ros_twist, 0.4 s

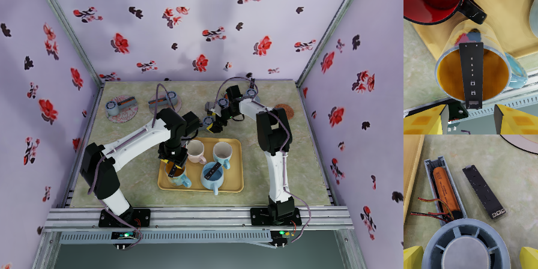R 447 -47 46, 4 75 -66, 100 -6 -1, 80. L 174 103 168, -14 7 -99, -40 -92 -1, 40. Camera -168 2 960, 51 -1 -86, -1 -100 1

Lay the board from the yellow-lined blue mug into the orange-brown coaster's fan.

right_twist: {linear: {x: 0.004, y: 0.000, z: 0.002}, angular: {x: -0.01, y: 0.00, z: 0.00}}
right_gripper: {position: 0.080}
left_twist: {linear: {x: -0.001, y: 0.000, z: 0.001}, angular: {x: 0.01, y: 0.00, z: -0.01}}
left_gripper: {position: 0.040}
